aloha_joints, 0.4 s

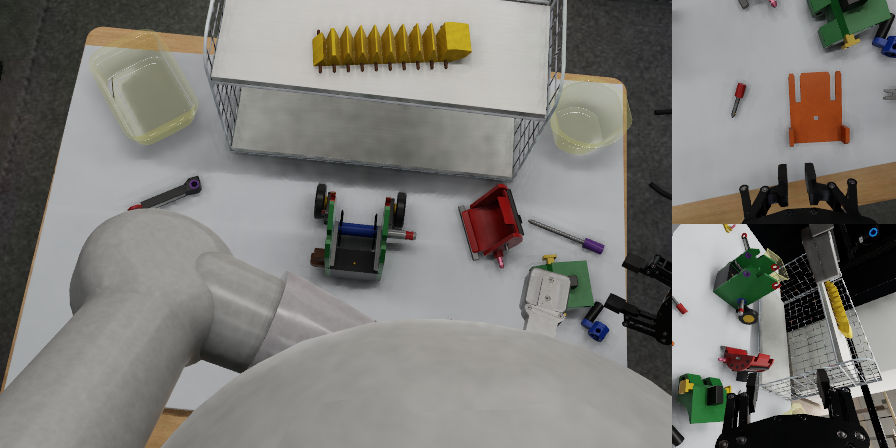R joints 42 67 -103 -69 -37 -49 -51, 342 -259 177, 41 88 -22, 49 -2 87, 56. L joints -52 -10 112 -83 -130 -10 77, 225 -137 81, 26 -4 -96, -14 -99 0, 16. Camera 96 34 1021, 32 4 -95, 11 -99 0
[-0.908, -0.178, 1.959, -1.455, -2.260, -0.183, 1.336, 0.23, 0.728, 1.172, -1.796, -1.198, -0.640, -0.864, -0.896, 0.79]

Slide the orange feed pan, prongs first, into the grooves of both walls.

[-0.848, -0.191, 1.981, -1.322, -2.226, -0.138, 1.243, 0.24, 0.728, 1.172, -1.796, -1.198, -0.640, -0.864, -0.896, 0.80]
